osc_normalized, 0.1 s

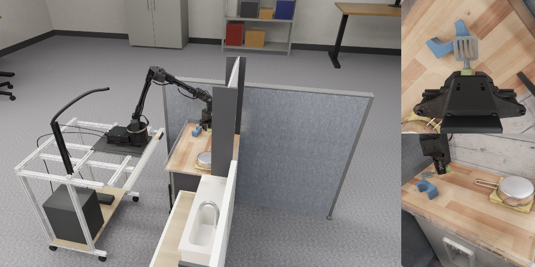R 317 133 55, -1 -1 -100, 67 74 -2, 20. Camera 586 -1053 821, -21 81 -55, 97 24 0

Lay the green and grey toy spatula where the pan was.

[-0.023, -0.091, 0.003, 0.001, -0.001, -0.047, 1.00]
